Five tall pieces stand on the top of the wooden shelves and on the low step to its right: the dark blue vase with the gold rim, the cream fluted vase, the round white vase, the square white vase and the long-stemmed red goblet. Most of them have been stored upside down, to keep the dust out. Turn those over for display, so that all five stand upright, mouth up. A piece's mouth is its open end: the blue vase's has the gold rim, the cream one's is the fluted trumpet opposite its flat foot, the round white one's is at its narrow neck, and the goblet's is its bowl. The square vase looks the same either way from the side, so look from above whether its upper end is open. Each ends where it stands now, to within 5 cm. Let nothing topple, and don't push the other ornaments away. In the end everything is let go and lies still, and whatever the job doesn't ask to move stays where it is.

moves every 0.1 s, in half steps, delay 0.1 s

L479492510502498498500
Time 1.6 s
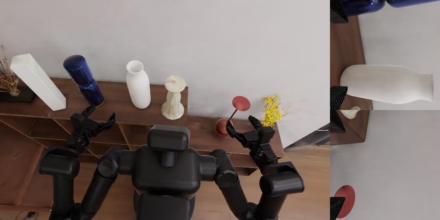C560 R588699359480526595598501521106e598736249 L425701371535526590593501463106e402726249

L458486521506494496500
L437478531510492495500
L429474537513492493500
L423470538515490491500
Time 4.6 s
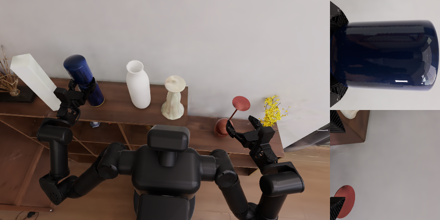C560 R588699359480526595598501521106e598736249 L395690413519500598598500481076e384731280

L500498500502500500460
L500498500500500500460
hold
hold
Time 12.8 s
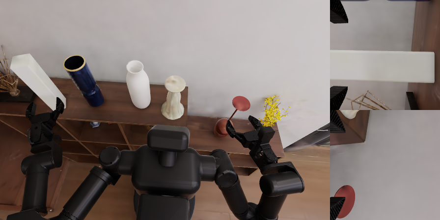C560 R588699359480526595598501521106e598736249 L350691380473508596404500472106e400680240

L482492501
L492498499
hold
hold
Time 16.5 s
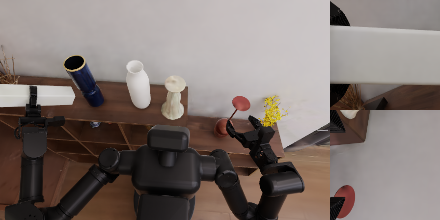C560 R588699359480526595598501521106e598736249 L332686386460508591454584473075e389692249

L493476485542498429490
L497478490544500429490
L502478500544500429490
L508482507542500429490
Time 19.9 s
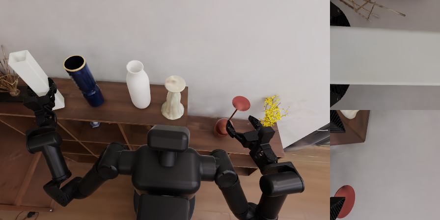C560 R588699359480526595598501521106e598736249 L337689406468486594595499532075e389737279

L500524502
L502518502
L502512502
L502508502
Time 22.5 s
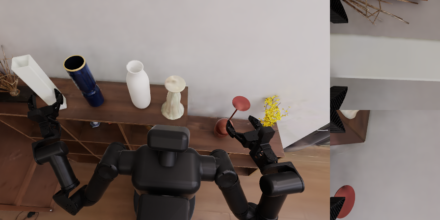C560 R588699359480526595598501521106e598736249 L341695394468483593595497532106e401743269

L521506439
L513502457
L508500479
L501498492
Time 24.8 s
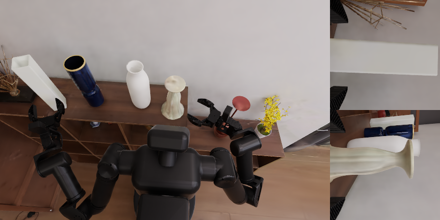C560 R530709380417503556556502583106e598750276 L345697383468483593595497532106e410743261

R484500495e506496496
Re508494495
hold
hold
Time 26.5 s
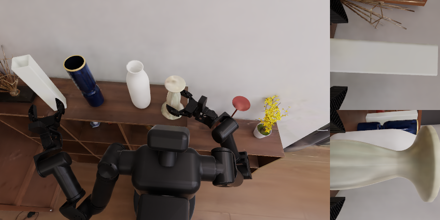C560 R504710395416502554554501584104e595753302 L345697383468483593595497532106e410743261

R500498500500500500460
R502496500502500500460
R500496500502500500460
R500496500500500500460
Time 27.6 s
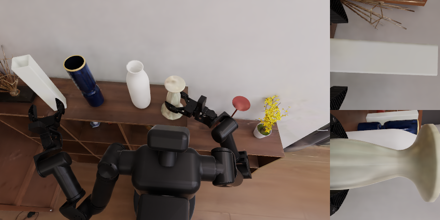C560 R503710395416502555555500584078e595753303 L345697383468483593595497532106e410743261

R490468493529500482490
R487458489540500475490
R485452485549500468490
R487456485553498464490
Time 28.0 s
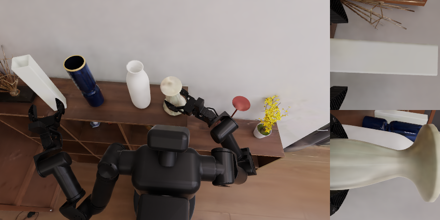C560 R503704395418502557555473579078e601748306 L345697383468483593595497532106e410743261

R489462489555498462490
R491468491557502460490
R492476493559502456490e561424517
R494478494562500455490e557422514
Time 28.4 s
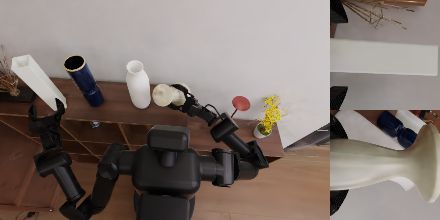C560 R502698394419502559544435562078e611739310 L345697383468483593595497532106e410743261

R500484498564502453490
R502490502566502453490
R502492502566502451490
R506494506566502451490
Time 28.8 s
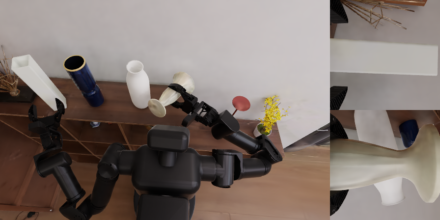C560 R501693393420501561511402515078e621723312 L345697383468483593595497532106e410743261

R506494506568502451490
R505494508568504451490
R507492509568504453490
R508492507568502453490
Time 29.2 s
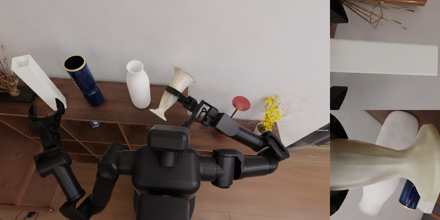C560 R502693393421499561474410465078e625714313 L345697383468483593595497532106e410743261

R507492509566502453490
R507490509564504455490e502492502
R508496507559502456490e502496500
R506500504557502460490
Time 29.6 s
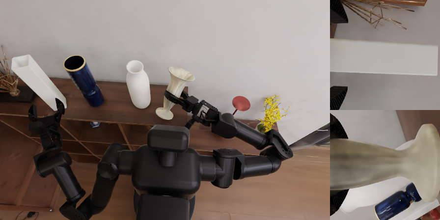C560 R502694394421499561447451431078e626710313 L345697383468483593595497532106e410743261

R506510504549500466490
R504518502540498469490
R504516502530500478490
R504510502519500487490
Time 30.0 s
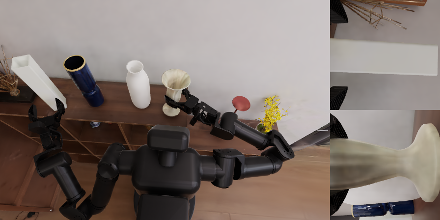C560 R503698395420499561440492421078e627709312 L345697383468483593595497532106e410743261

R500502500508500495490
R500496500
R498490500
R498488498
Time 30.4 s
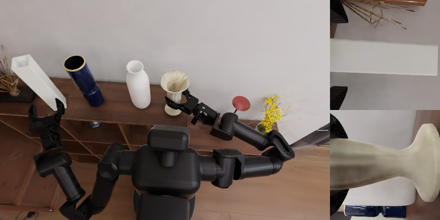C560 R504700395421500561439499421078e627709311 L345697383468483593595497532106e410743261

R498486498
R498486498
R500488500
R500494500
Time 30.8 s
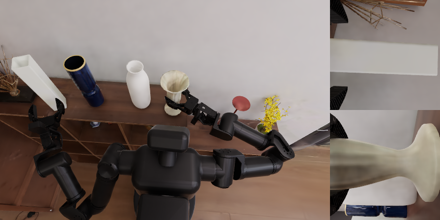C560 R504699395421500561439499421078e627709311 L345697383468483593595497532106e410743261

R500496500
hold
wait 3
R500506500500498502490
R500512500
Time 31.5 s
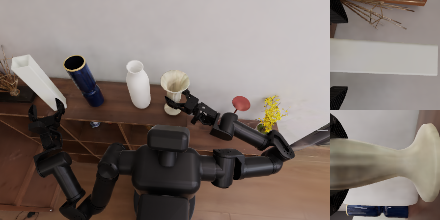C560 R504699395420498560440500420078e627709311 L345697383468483593595497532106e410743261

R502524502500502502490
R502530502
R500526500
R500518500
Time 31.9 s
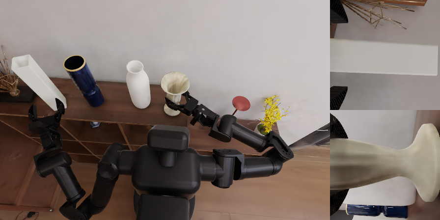C560 R504702395421497561439500421078e627711310 L345697383468483593595497532106e410743261

R500510500498500502529
R500508502498498502529
R500506502498500500526
R502514504496502498513
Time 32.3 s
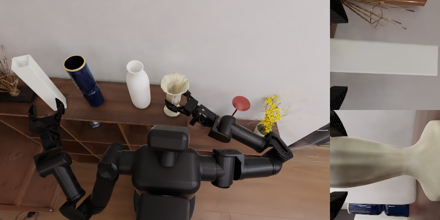C560 R503702395420495560440499420097e627712310 L345697383468483593595497532106e410743261

R500514500
R500514500
R500510500
R500508500
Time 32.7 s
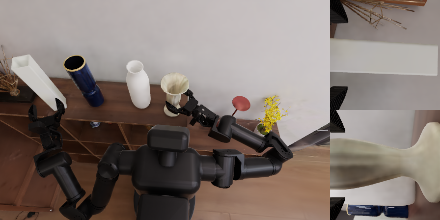C560 R504702395421496561439499420106e627712310 L345697383468483593595497532106e410743261

R500506500
hold
hold
hold
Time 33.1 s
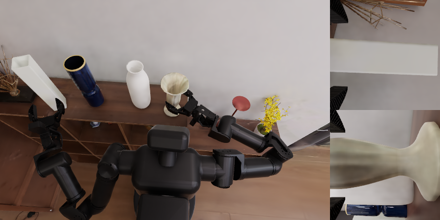C560 R503703395420496561440498420106e627711309 L345697383468483593595497532106e410743261

hold
R513502491504500502500
R525504482506500506500
R545516467505500512500
R561524459505502516500
R575548462499510518500
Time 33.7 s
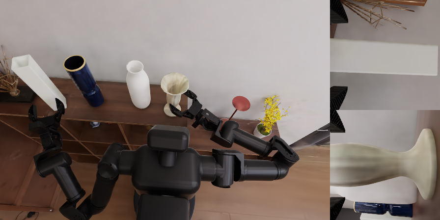C560 R510703390421487560439499421106e630706302 L345697383468483593595497532106e410743261

R585560468494516520500
R590578477491522517500
R593586485487526515500
R597594489485530513500
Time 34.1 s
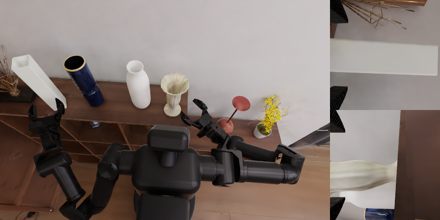C560 R528713385432477570430489429106e632698294 L345697383468483593595497532106e410743261

R599596492487534509500
R599598492488534505500
R599598492488534503500
R601600490488534499500
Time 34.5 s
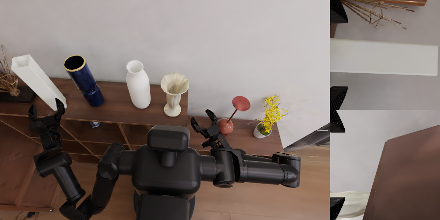C560 R549731383453480586416479449106e632701291 L345697383468483593595497532106e410743261

R601600490488536495500
R599598490489536491500
R595594487491536491500
R593592487489536489500e486540469
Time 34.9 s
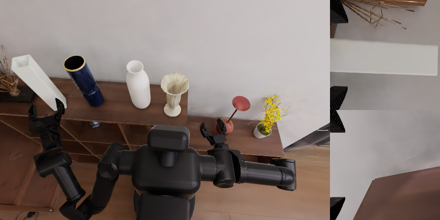C560 R570751381477488597405480475106e630707288 L345697383468483593595497532106e410743261

R591592487489536487500e485540465
R596588483489538485500
R594586483489538485500
R585576484489536485500
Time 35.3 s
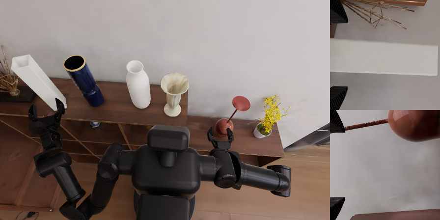C560 R589769378504497600401488503106e627715282 L345697383468483593595497532106e410743261

R579570486489534483500
R559550490493524487500
R541532493497516492500
R520514498498510496500e491512487
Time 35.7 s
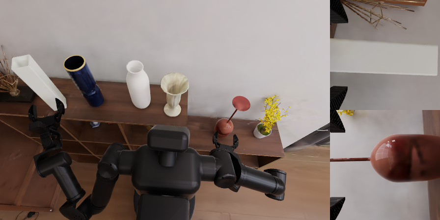C560 R603782376524502597403499524106e624721279 L345697383468483593595497532106e410743261

R506504500e495506490
hold
hold
hold
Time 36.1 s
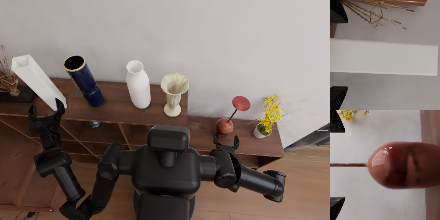C560 R605783375527503596404500527106e623723278 L345697383468483593595497532106e410743261

R505498516
R510498531
R518496558502500500484
R522498578502500500484
R524494582502500498468
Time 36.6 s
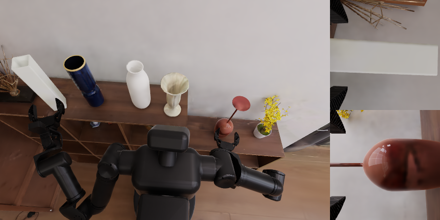C560 R607784383527504596404499527100e623724280 L345697383468483593595497532106e410743261

R524492580502500498475
R519494564502500498466
R516494551502500498476
R512496533502500500469
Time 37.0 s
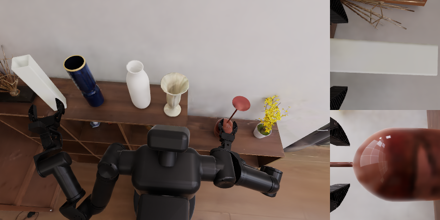C560 R611784397527503596404500527063e622727284 L345697383468483593595497532106e410743261

R508494523502500500479e492512499
R503498510502500500460e494510496
R504500502500502500460
R502500500500502500469
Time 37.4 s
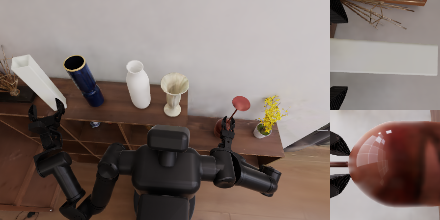C560 R613784401527503596404500527023e621729285 L345697383468483593595497532106e410743261

R500498502500500500487
R500498502500500500491
R500498502500500500491
R500498500500500500491
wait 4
R498486498503500508491
R496474494509500517491
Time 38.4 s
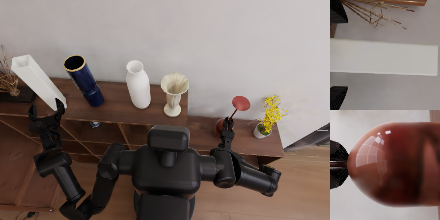C560 R613784401527503596404499527010e621728285 L345697383468483593595497532106e410743261

R487454485516500533491
R483444481521502546491
R476444476526504556491
R474452472527506562491
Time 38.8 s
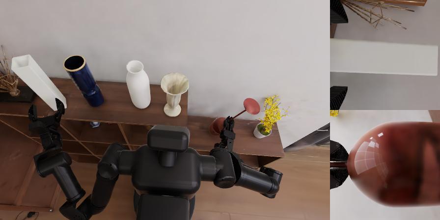C560 R611776397529500596409470527010e621728282 L345697383468483593595497532106e410743261

R468466469529510566491
R468476467529512568491
R468480469531514571491e443558456
R472480472533516569491e432560447
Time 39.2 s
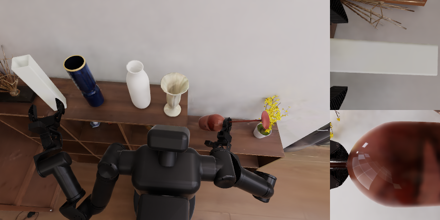C560 R606770392537497593436426523010e615735278 L345697383468483593595497532106e410743261

R482480475533520571491
R487478481533520569491
R489478489537518571491e422540446
R494480494539516573491e411534433
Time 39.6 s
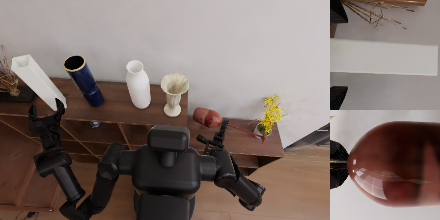C560 R601768387550500587484402509010e601745269 L345697383468483593595497532106e410743261

R506484498540514577491
R514484505542512577491
R521482512547508574491
R529482516549508572491
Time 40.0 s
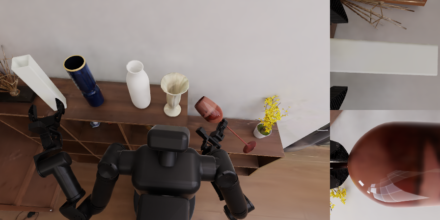C560 R599768389554508584542411481010e584750257 L345697383468483593595497532106e410743261

R539484519547506568491
R542488523547502564491e488502497
R548494526546500556491e515500509
R548498528542496549491
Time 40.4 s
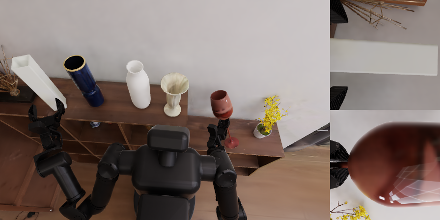C560 R604767394551506586578455457010e576751254 L345697383468483593595497532106e410743261

R546508526537494545491
R546518522533494539491e518510529
R537518515522496526491e530504526
R525514512513496515491
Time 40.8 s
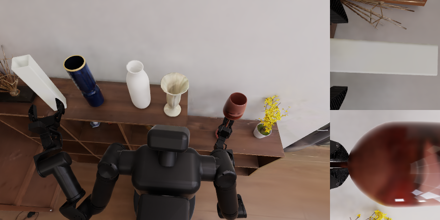C560 R612770399546500589589494455010e578753258 L345697383468483593595497532106e410743261

R510502507507498509491
R506496502
R502492500
R502492500
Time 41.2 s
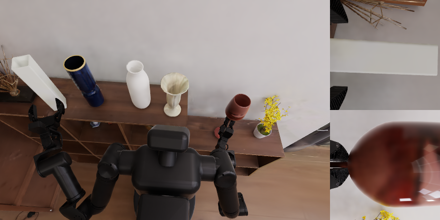C560 R614772400544499590590500456010e580753260 L345697383468483593595497532106e410743261

R502492500
R502492500
R502492500
R502494502
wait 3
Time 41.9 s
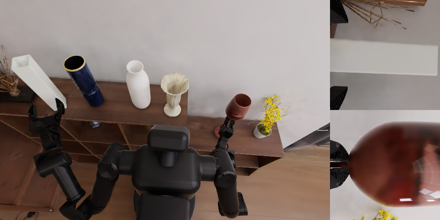C560 R614771400544499590590500456010e580753260 L345697383468483593595497532106e410743261

hold
R500508500502500498491
R500516500
R498528500502500500491
R496530500e515502515
R498526500e523498512
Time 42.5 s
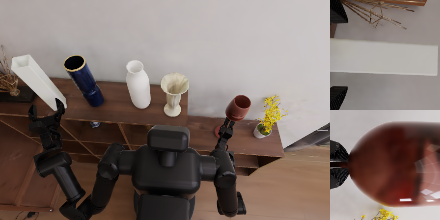C560 R615774400545496589589501455010e579754261 L345697383468483593595497532106e410743261

R496520502
R496512502
R498508502
R498504500
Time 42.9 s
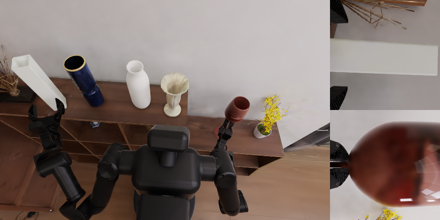C560 R615776400545496589589501455010e581754263 L345697383468483593595497532106e410743261

R498504500
R498506500
R498506500
R500504500
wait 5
R500502500500500500540
R500502500502500500540
R500502500500500500540
R498504500500500500540
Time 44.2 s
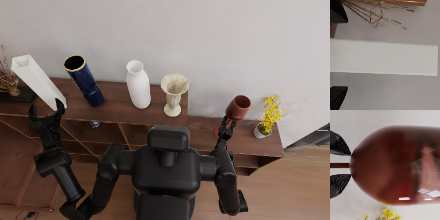C560 R615776400544495589590501455040e581754263 L345697383468483593595497532106e410743261

R498500498500500500540
R500502498500500500540
R500500500500500500534
R500500500500500500521
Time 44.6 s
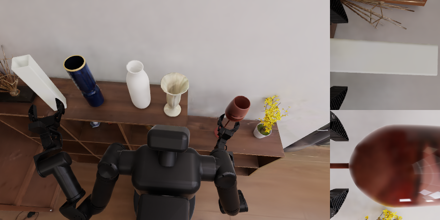C560 R614776400544495589590501456089e581754263 L345697383468483593595497532106e410743261

R500500500500500500510
hold
hold
hold
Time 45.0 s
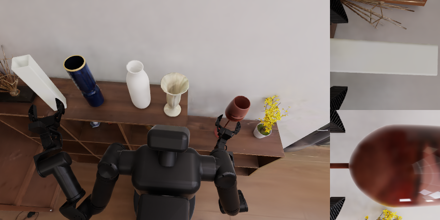C560 R614776400544495589590501456106e581754263 L345697383468483593595497532106e410743261

hold
R493502483
R486502469
R472506446
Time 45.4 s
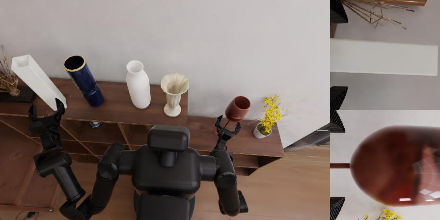C560 R614777398544495589590501456106e581753261 L345697383468483593595497532106e410743261

R463506429
R460510423e502466446
R464508425e508464450
R468506445
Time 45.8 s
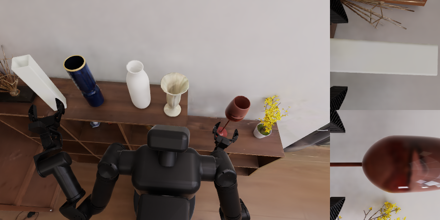C560 R607777385545495589589501455106e579749252 L345697383468483593595497532106e410743261

R477506458
R488502479
R495502492e508496499
Re510498503
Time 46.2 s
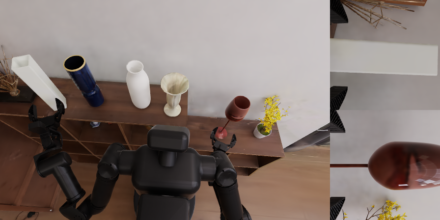C560 R604778378545495589590501455106e579745247 L345697383468483593595497532106e410743261

hold
hold
hold
hold
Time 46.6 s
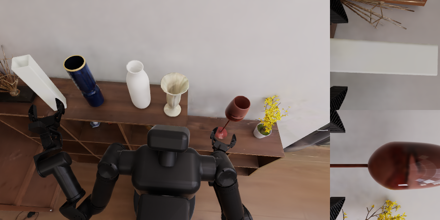C560 R603778378545495589590501455106e580745247 L345697383468483593595497532106e410743261

hold
hold
hold
hold
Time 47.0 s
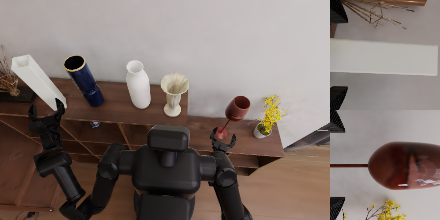C560 R603778378544495589590501456106e580745247 L345697383468483593595497532106e410743261

hold
hold
hold
hold
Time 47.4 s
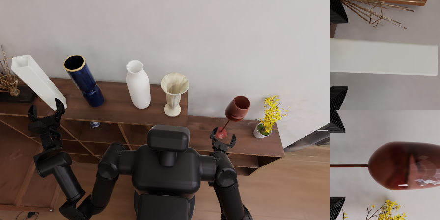C560 R603778378544495589590501456106e580745247 L345697383468483593595497532106e410743261

hold
hold
hold
hold
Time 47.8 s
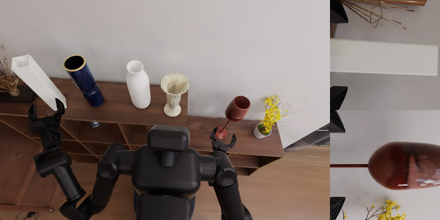C560 R603778378544495589590501456106e580745247 L345697383468483593595497532106e410743261

done
